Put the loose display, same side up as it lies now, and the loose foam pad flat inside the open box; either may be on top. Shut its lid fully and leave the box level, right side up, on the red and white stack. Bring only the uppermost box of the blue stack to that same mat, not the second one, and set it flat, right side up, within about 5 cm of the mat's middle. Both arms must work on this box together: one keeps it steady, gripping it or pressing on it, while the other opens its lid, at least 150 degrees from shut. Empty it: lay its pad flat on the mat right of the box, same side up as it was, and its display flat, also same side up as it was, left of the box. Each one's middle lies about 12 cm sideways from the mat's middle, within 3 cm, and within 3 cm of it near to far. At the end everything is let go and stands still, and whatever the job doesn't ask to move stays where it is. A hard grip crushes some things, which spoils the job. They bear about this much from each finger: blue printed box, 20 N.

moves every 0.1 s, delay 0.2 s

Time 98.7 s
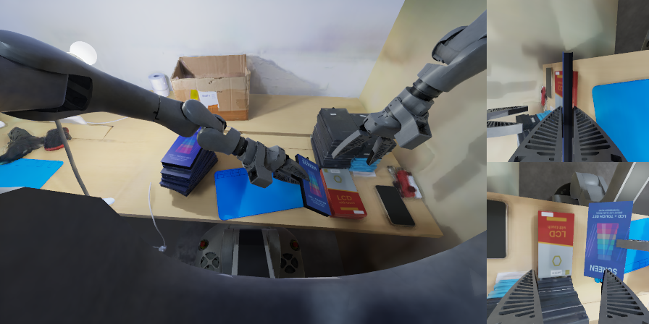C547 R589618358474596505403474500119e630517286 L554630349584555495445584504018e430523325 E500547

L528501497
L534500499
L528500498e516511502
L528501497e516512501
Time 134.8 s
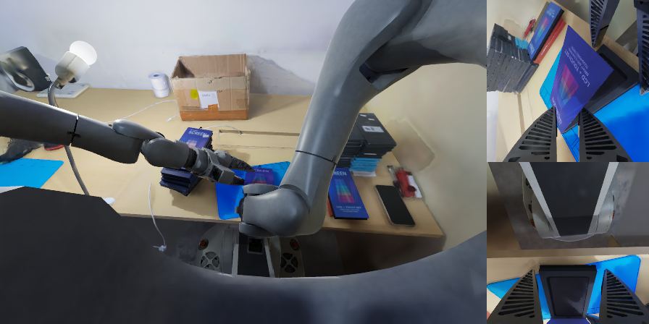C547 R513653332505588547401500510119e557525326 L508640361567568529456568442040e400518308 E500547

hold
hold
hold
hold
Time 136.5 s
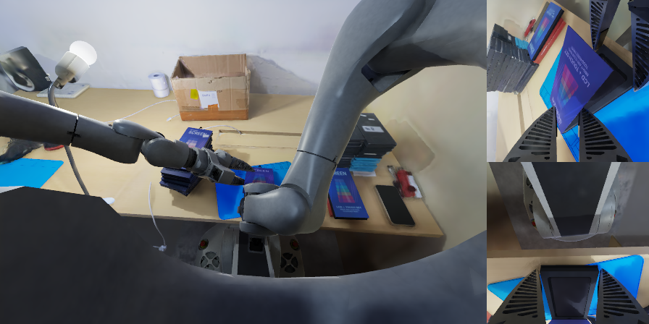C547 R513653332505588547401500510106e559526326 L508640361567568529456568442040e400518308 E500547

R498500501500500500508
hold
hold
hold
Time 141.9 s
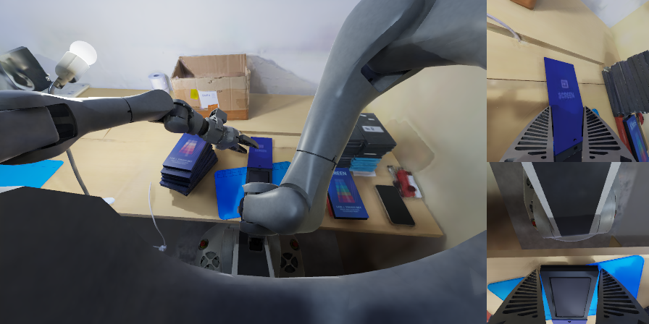C547 R513653333505588547401500510108e559526326 L510642399567568529574436478048e414536316 E500547

L492478492
R500491503 L493490493505506502500
R500483505 L493494490510512505500
R501478512498500500500e520479503 L492495488512515506495
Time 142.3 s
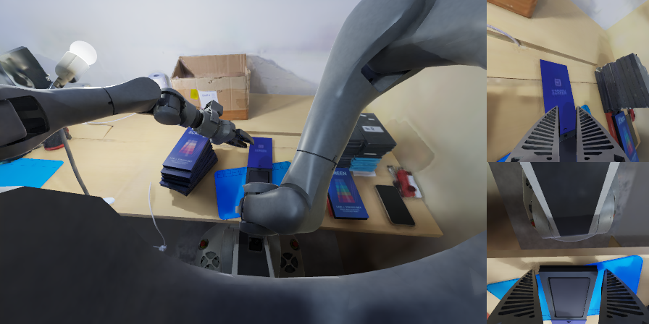C547 R513653333505588547401500510119e560525326 L508632396567568529574437477030e407531312 E500547

R503477517497500500500e528476503 L493496488512515506495
R502484528493500501495 L493499489510514505494
R502491535489500502495 L494499490509512504500
R505494536489501501495 L495499492508510504500e493500493
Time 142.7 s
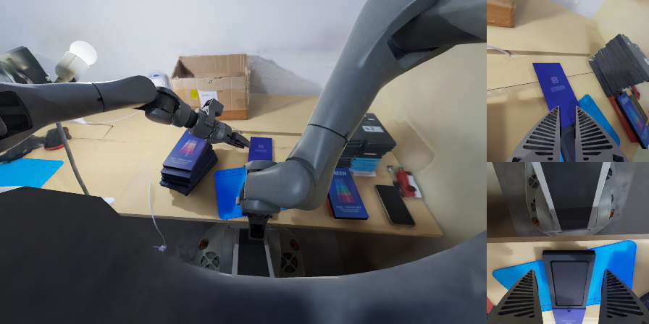C547 R513646337504590543400500509118e567518327 L505631391567569527572449453025e404529310 E500547

R505494537489501501495 L495499492508510504500
R503495537489501502495 L494503487507511504500
R503495536489501502495 L494503488507510504500
R502496534489500501495 L496499492508510503495
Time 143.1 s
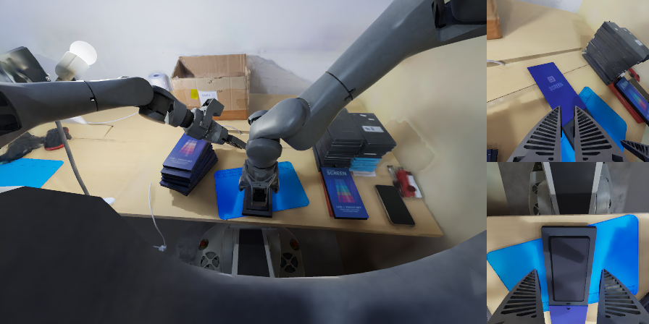C547 R515644351503596528400500509109e580512325 L502630388567570525566459437022e401528308 E500547

R501497535488500501495 L496499491509511503495
R501498531488500502495 L496498492509510503500
R500499516493500501495 L494498490510512504500
R499500502498500500495 L493499488511514506500
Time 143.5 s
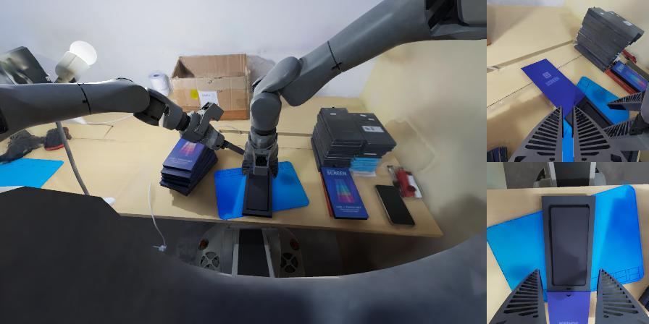C547 R516643366501599513400500510102e581513325 L500631384567571523558471424017e399526305 E500547

R497500497499500501495 L493498487512515506494
R497500498499500501495 L494497487512516505494
R497499499 L494498487512516505500
R497499498 L494499487512515505500
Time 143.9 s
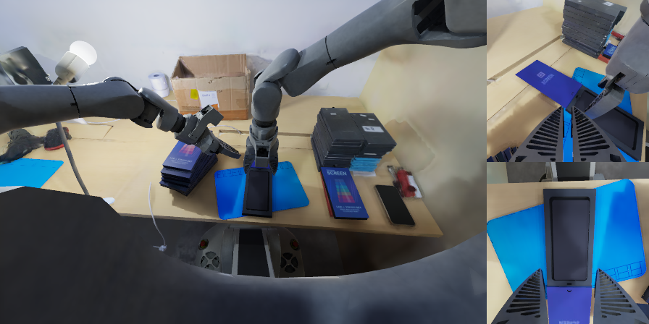C547 R517643368501600509400500510093e580516325 L496631379565573521543488410012e396524302 E500547

R498499499 L495499486512515505490
L496499485512516506490
L498500485512516506500
L499500485512516505500
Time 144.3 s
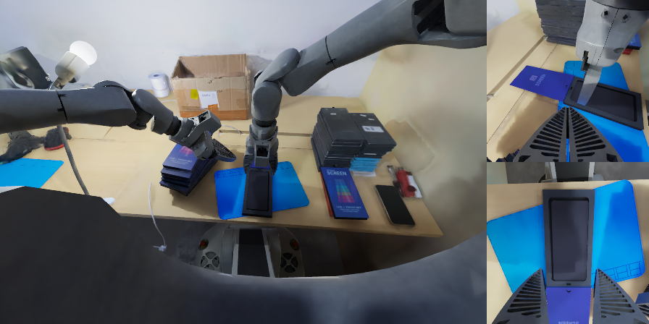C547 R517643368501600509400500510092e580516325 L493631374563575521523507403000e393523299 E500547

L500501485512516505500
L500501484511516505500
L502502483511517505500
L503502483510518505500
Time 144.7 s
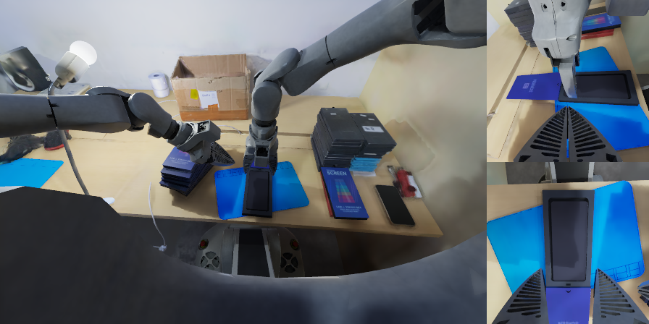C547 R516643368501600509400500510092e580516325 L492632369561576520500525403000e391522296 E500547

L504503482510518505500
L505504483510517505500e498505496
L507505482510517505500e499506497
L507509478509518505500
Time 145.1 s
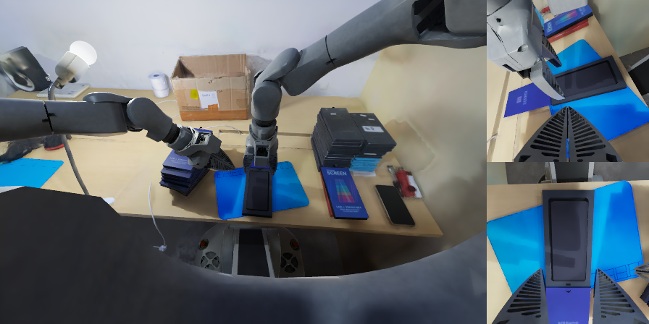C547 R516643368501600509400500510092e580516325 L493633364560578518475539411000e390522295 E500547

L508508479509518505500
L510507480509518505500
L511507480509518505500
L511507480509518505500
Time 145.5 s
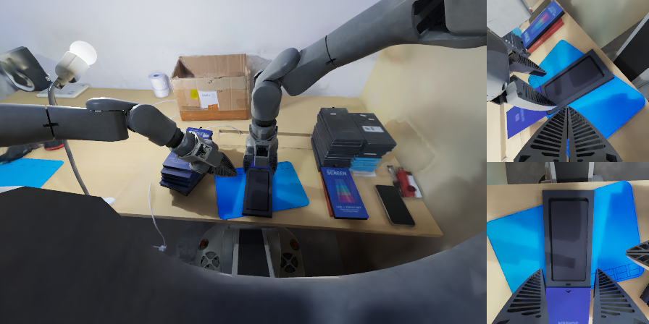C547 R516643368501600509400500510092e580516325 L495635358558580516453549427000e390524294 E500547

L510506481510518505500
L510506481510518505500
L510506482510518505500
L511506482510518505500
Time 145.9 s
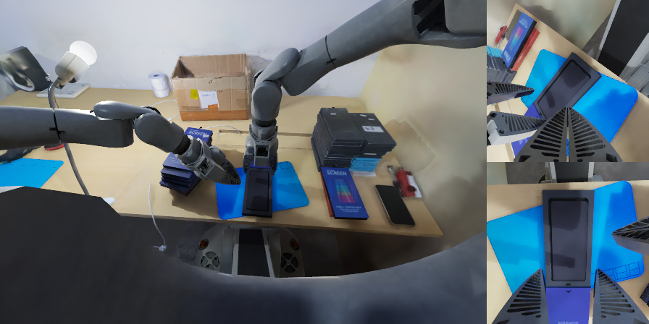C547 R516643368501600509400500510092e580516325 L498638352555582514434554448000e391524296 E500547

L511505482510518505500
L511505482510518505500
L510505483509517504500
L508505484507514504500
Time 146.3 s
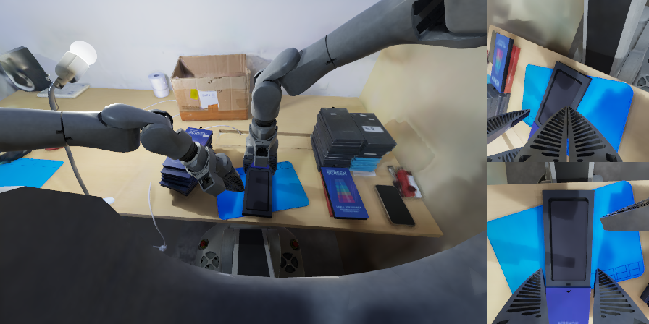C547 R516643368501600509400500510092e580516325 L501640346553584514420554474000e392525298 E500547

L507504487506511503500
L504503492503507502500
L502503492503506502500
L502504493504507503500
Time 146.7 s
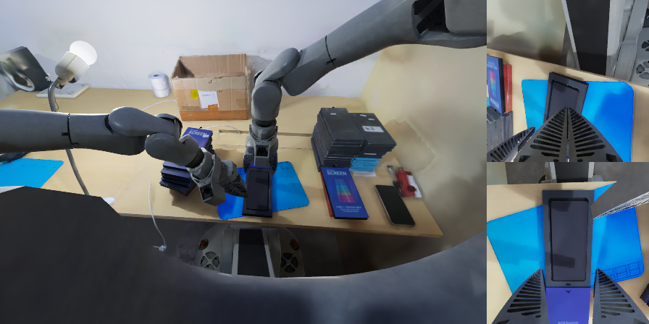C547 R516643368501600509400500510092e580516325 L504641342551585513415552493000e393526299 E500547

L503504491504508503500
L503504491504508503500
L503504491504507502500
L501503493502505502500
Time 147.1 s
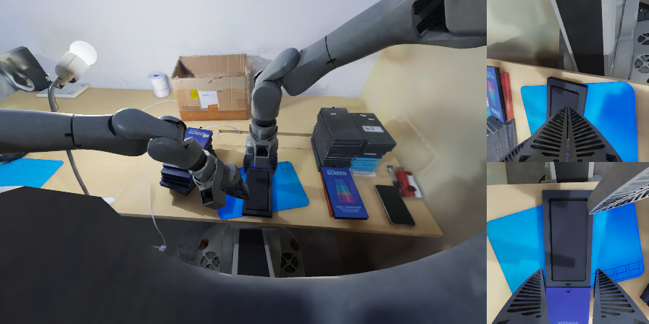C547 R516643368501600509400500510092e580516325 L506642340550586514414550503000e394526300 E500547

L500502495
L499502497
L499502498
L498502498
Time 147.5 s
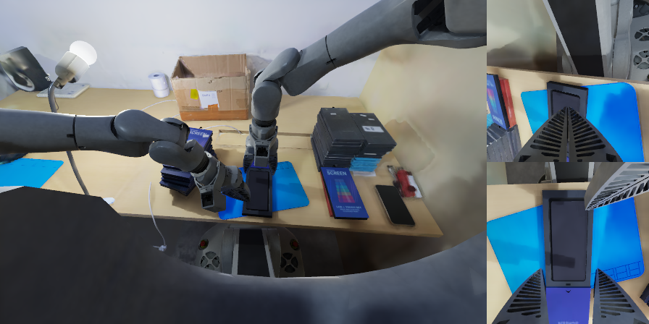C547 R516643368501600509400500510092e580516325 L506643338550586514413549508000e395527301 E500547

L498502498
L499502499
hold
Le498504497
Le498504497
L499503497
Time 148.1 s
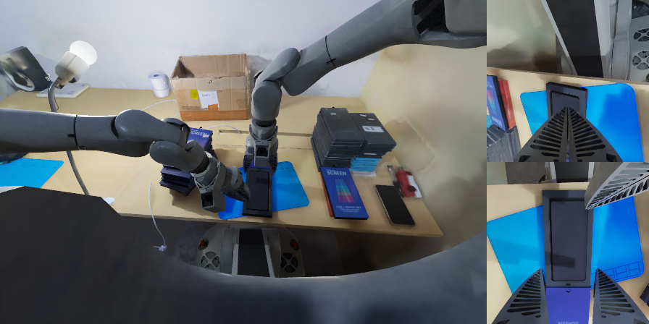C547 R516643368500600509400500510092e580516325 L506643338549586513413548509000e395527301 E500547

hold
L500499502
L500499502
hold
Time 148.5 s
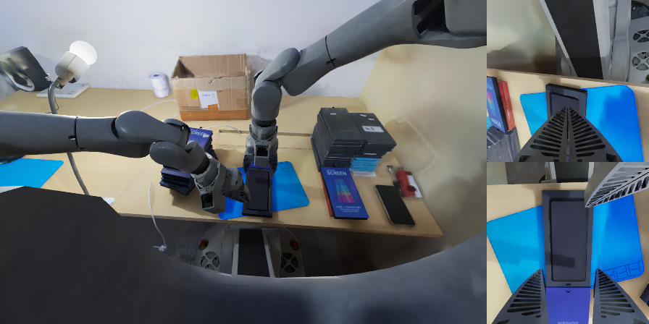C547 R516643368500600509400500510092e580516325 L506643337549586513413548509000e395528300 E500547

hold
hold
R500505500 L507505498
R500509501 L512510497
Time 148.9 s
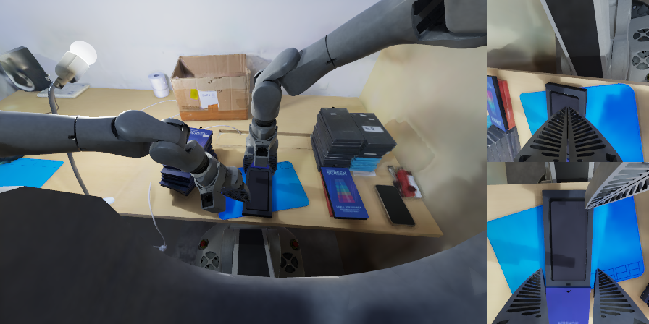C547 R516643368500600509400500510092e580516325 L506643338549586513413548509000e395528300 E500547

R501510500 L514510498
R502509500 L511509498
R503508501 L509507499
R504509501 L505506500
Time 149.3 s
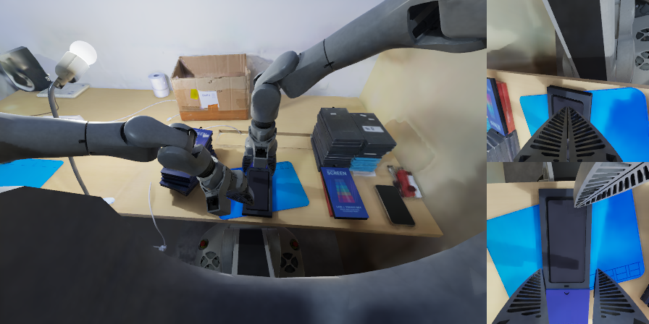C547 R515645368500600508401499510092e579517325 L510646337549586513413548509000e397531302 E500547

R504510501 L502505500
R504510500 L501505500
R504510500 L502505501
R504509500 L502504501
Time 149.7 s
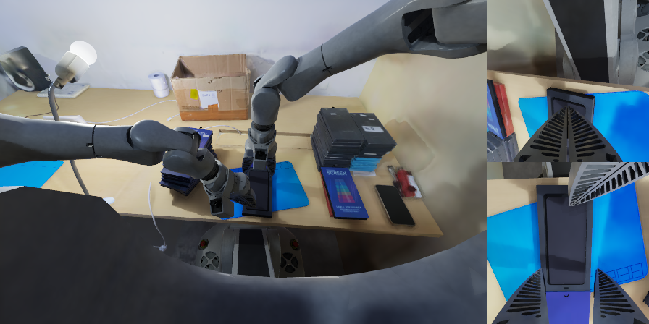C547 R515647368500600508401499510092e579519325 L511648336549586513413548509000e398532303 E500547

R504508501 L502503501
R504505500 L502502500
R504503500 L502500500
R503503500 L502499501
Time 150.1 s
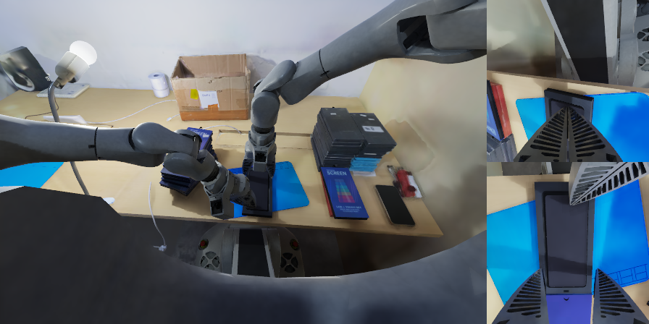C547 R515649369500600508401499510092e578521325 L511650336548587513413548509000e399533304 E500547

R503503500 L502499501
R504503500 L502499501
R503502500 L502500501
hold
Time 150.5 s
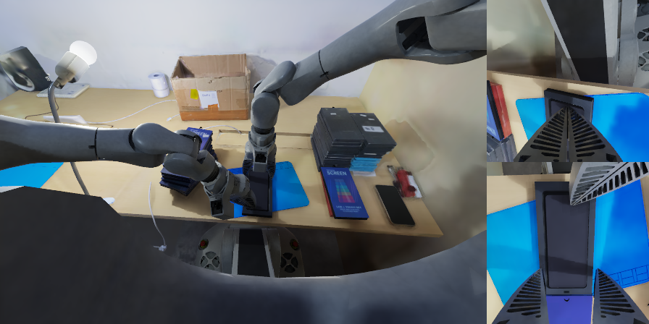C547 R516650368500600508401499510092e578521325 L511650336549586513413548509000e399533304 E500547

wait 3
L500501500
L500503500
L500504500
L500504500
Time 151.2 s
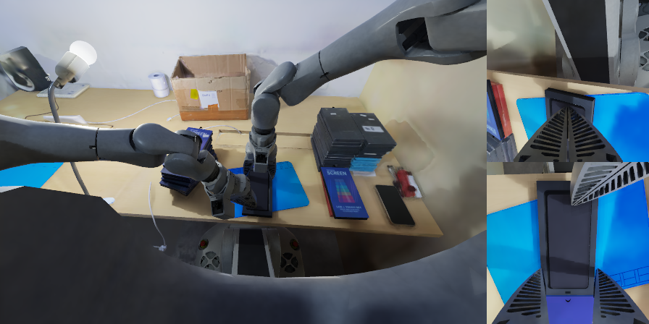C547 R516650368500600508400499510092e578521325 L512650337549586513413548509000e399533304 E500547

L500503498
L499502497
L498502496
L498502495
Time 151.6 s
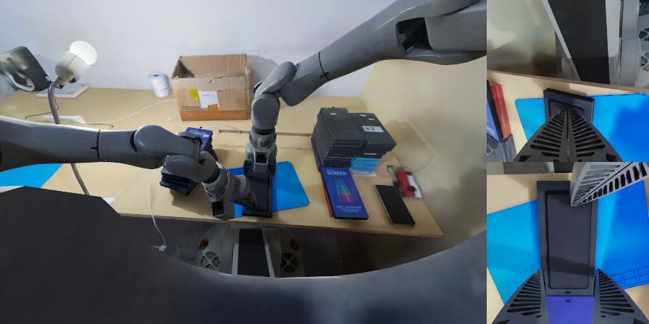C547 R516650368500600508400499510092e578521325 L512651337549586513413548509000e399534304 E500547

L498502496
L499501498
L499501498
L499501498
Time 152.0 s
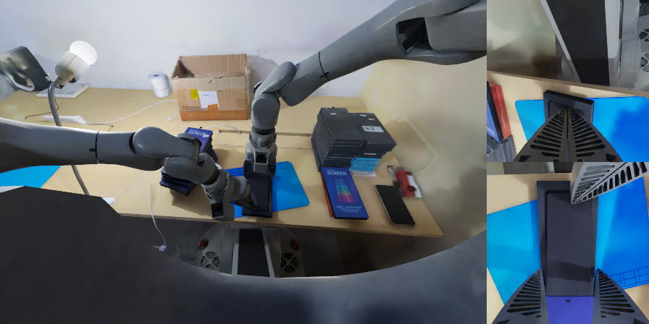C547 R516650368500600508400499510092e578521325 L512651336549586513413548509000e399534303 E500547

hold
hold
hold
hold
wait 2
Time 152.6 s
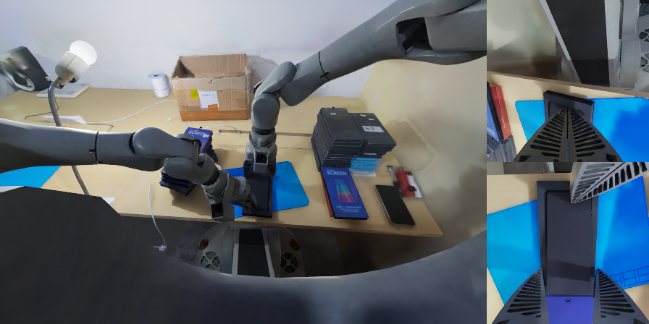C547 R516650368500600508400499510092e578521325 L512651335549586513413548509000e399534303 E500547

L499501499
L499502498
L499502498
L500502498
L500501498
L499501498
L499501498
L500501498
L500501499
hold
L500501498
R500500500500500500495 L500501498
R500500500500500500495 L500501499
R500500501500500500495 L500501499
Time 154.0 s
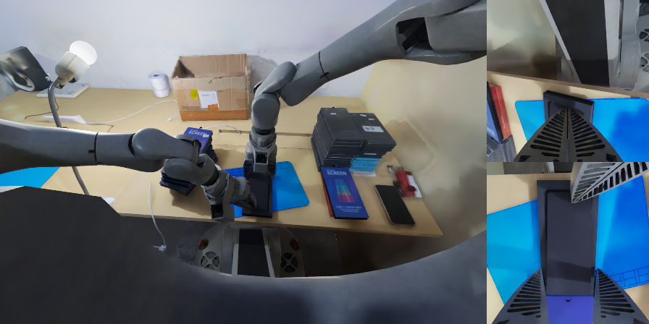C547 R516650368500600508400499510090e578521325 L512651335549586514413548509000e398534303 E500547

R500500501500500500495 L500501498
R500500500500500500495 L500501498
R500500500500500500495
R500500500500500500495
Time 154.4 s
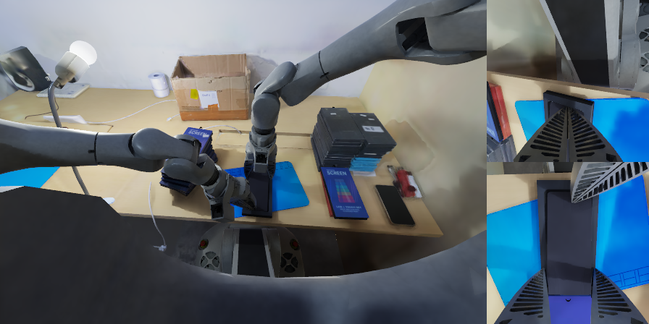C547 R516650368500600508400499510082e578521325 L512651335549586514413548509000e398534303 E500547

R500500500500500500495
R500500500500500500495
R500500500500500500495
R500500500500500500508
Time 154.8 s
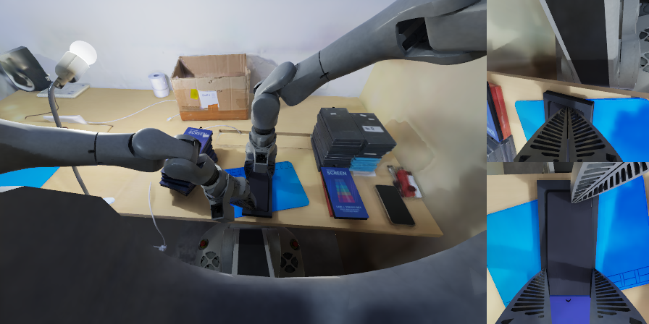C547 R516650368500600508400499510077e578521325 L512651335549586514413548509000e398534303 E500547

hold
hold
hold
hold
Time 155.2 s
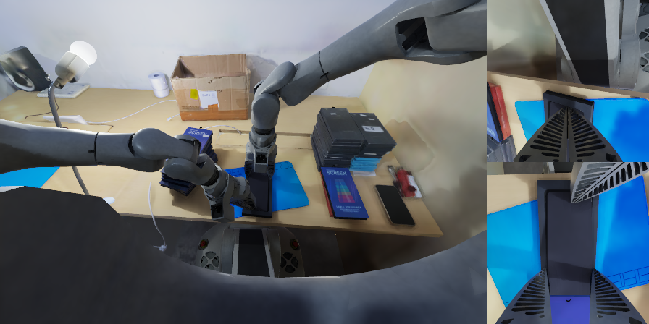C547 R516650368500600509400499510076e578521325 L512651335549586514413548509000e398534303 E500547

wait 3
L496492499
L492483500
R500497501 L486477507500500503519
R500493501 L482475515500501506519
R501486503 L480478523499501512540
R501480503 L479483530499502516540
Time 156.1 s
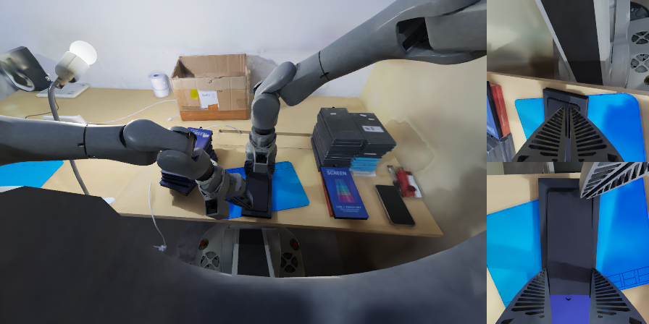C547 R516650368500600509400500510076e578521325 L507647335546588512411545509010e397530302 E500547

R499484502 L491487523500502510531
R512491506498496500500 L504493514499502509526
R526495509495492500500 L509499508497501512517
R530497512495492500500 L513498508497501511508
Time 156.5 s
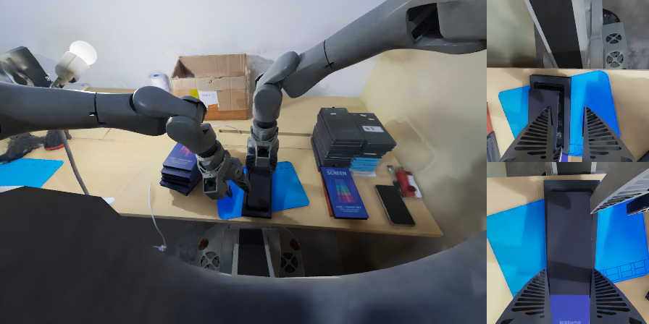C547 R518645370501600508400500509076e580518325 L499642343529595510404528509062e403524309 E500547

R530499510495492500500 L516499507497501510514
R533502509494491500500 L518501507497501512513
R535502509494491499500 L519502507497501512507e557485527
R532505507494492499500 L518504505497501509509e554482521
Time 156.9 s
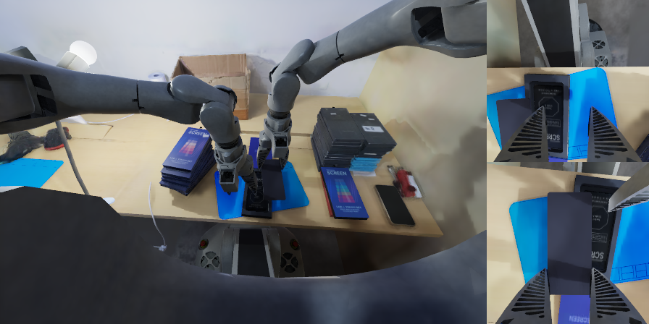C547 R530644374500600502400500497076e581519325 L501643345511599505401511509082e417523319 E500547

R527508505494492500500 L517501511500501507508
R521508503495493500500 L515502508500501505505
R510505500497496500500 L510502503499500503500e528487506
R502508498 L506507499e521485504
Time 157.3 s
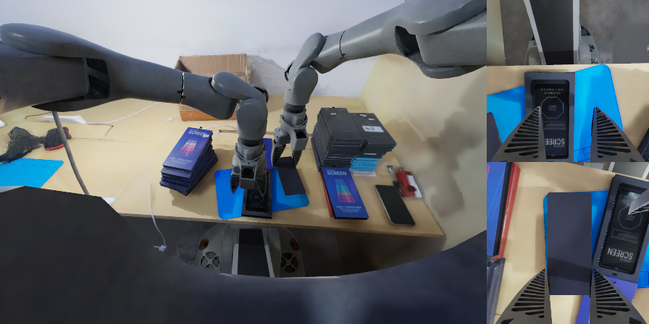C547 R543645379501600495401500485076e578526325 L506646347497600502401497510092e436520327 E500547

R499511499 L507505506
R499511499 L506506504
R498507498 L505505502
R498505498 L505502502e511487501
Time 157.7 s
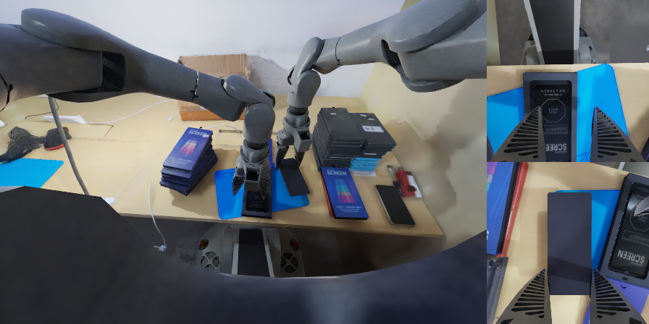C547 R545649379501600494401500483076e575531325 L507649347495600500401495510092e443517328 E500547

R498506499 L505500502e513483501
R498507498 L507493507
R498507498 L506495504
R499507499 L505498501
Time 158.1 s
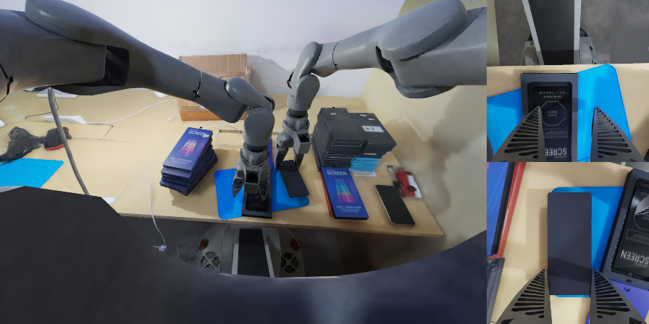C547 R545651379501600494402500483076e574533324 L506651347494600500401494511092e446514328 E500547

R499505498 Le508489500
R499502498 Le508489500
L503496505
hold
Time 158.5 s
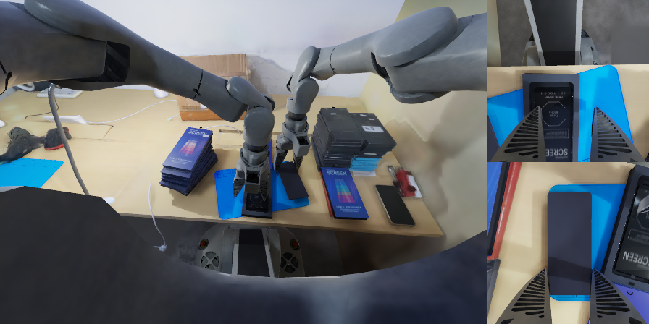C547 R545653379501600494402500483076e573535324 L507651346495600500401495510092e447513328 E500547

R499501498
R499501498
hold
hold
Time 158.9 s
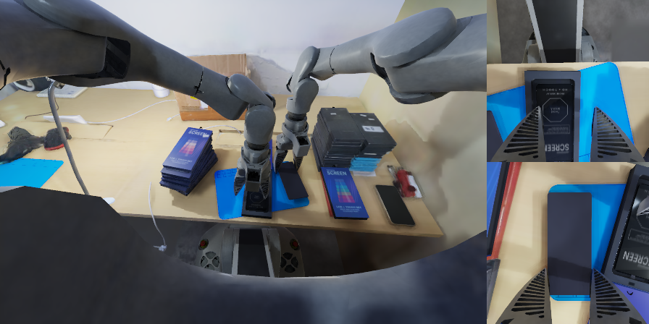C547 R545653379501600494402500483076e572535324 L508650347495600501401495510092e448512328 E500547

hold
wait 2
L501502498
L502504496
L501504496
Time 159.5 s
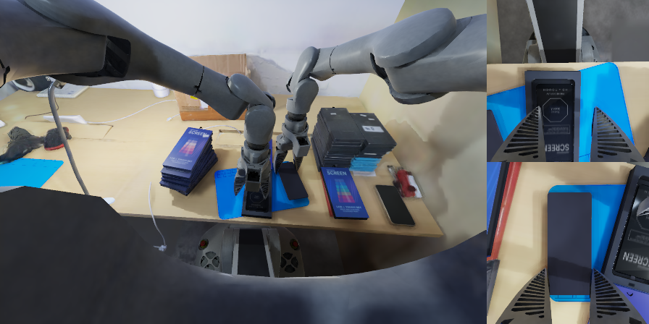C547 R545654378501600493402500483076e572536324 L508650347496600501401495510092e448511328 E500547

L500504497
L500503498e507495500
L500503499e508495500
L502500502
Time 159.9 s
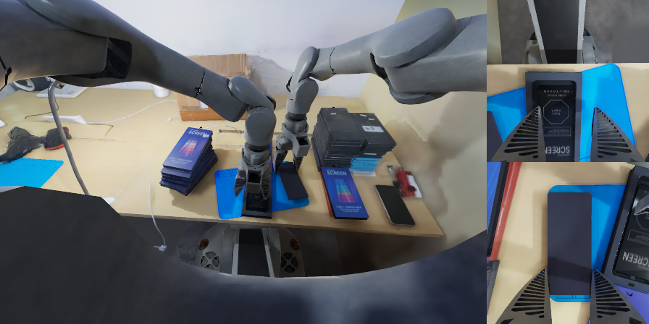C547 R545654378501600493402500483076e572536324 L508652346496600500401496510092e449512328 E500547

L501502501
L500503500
L500503499
L500503499
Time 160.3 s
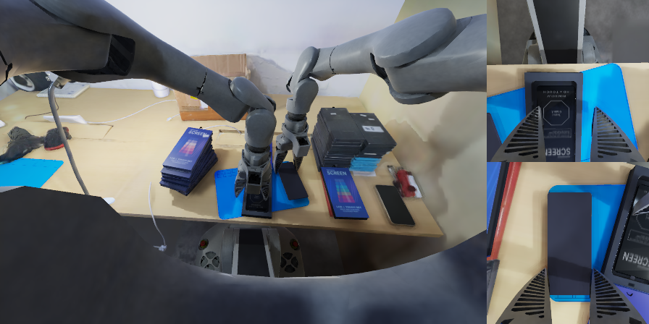C547 R545654378501600493402500483076e572536324 L508652347496600501401496510092e451510328 E500547

L500500500
hold
hold
L499499499
L499498499
L499498499
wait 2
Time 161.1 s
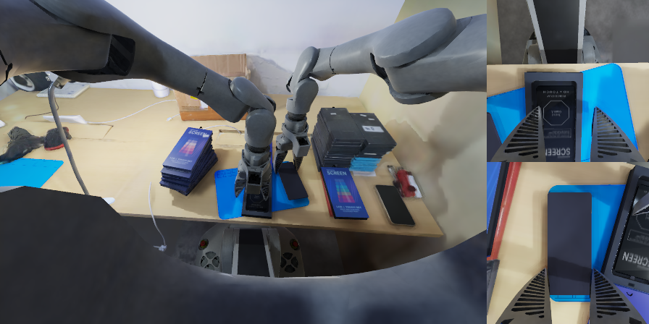C547 R545654378501600493402500483076e572536324 L508652347496600501401496510092e451510328 E500547

hold
R500500500500500500514 L499499499
R500500500500500500513 L499498499
R500494501500500500508 L503498499
R500488501 L507499499
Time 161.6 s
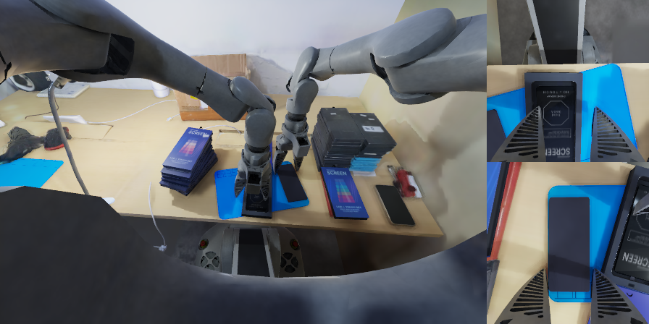C547 R545654378501600493402500482084e573535324 L508652346496600501401496510092e451510328 E500547

R498477498500502502500 L507500499
R497471495501503504500 L505501499e510497500
R496476488502506510495 L503501500e509496500
R495483480502509515495 L503500503
